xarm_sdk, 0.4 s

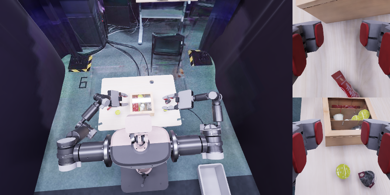R 425 -211 229, 21 74 -64, 98 -16 14, 70. L 569 135 52, 33 -45 -83, -93 2 -38, 66. Camera -159 -17 1466, 47 -3 -88, -7 -100 0
right.set_servo_cartesian([425.5, -211.2, 229.0, 168.0, -49.5, 89.7])
right.set_gripper_position(565)
left.set_servo_cartesian([568.9, 135.0, 52.4, -155.5, -24.2, -101.9])
left.set_gripper_position(530)

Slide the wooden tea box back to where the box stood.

right.set_servo_cartesian([423.4, -208.9, 227.2, 167.3, -49.9, 90.4])
right.set_gripper_position(573)
left.set_servo_cartesian([566.3, 120.5, 43.6, -155.7, -24.1, -101.9])
left.set_gripper_position(528)
